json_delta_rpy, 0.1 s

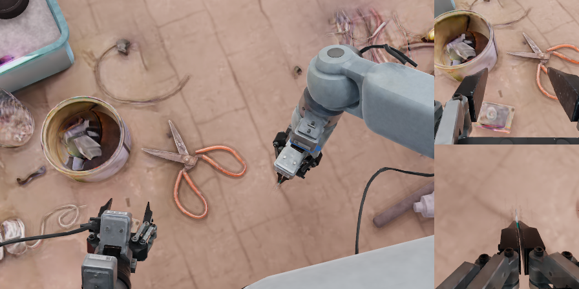R 266 -108 24, -35 32 -88, 67 74 -1, 3. L 262 172 202, 69 -22 -69, -32 -95 -2, 60. Camera 116 57 1209, 21 -5 -98, -23 -97 0

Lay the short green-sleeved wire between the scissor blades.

{"right": {"position": {"x": 13.5, "y": 21.1, "z": 3.0}, "rotation": {"roll": -0.1, "pitch": -0.3, "yaw": -3.5}, "grip": 0.00}}
